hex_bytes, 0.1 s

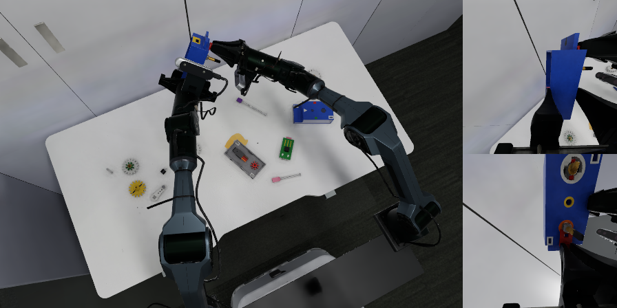R -20 820 510, -93 -30 18, -1 -49 -87, 11. L -85 848 452, 1 51 86, 93 31 -19, 46. Camera 1229, 2 96 27, 100 -2 0

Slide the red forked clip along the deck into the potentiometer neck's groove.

81F7F77FC800800800FFF800800800800800800B1D
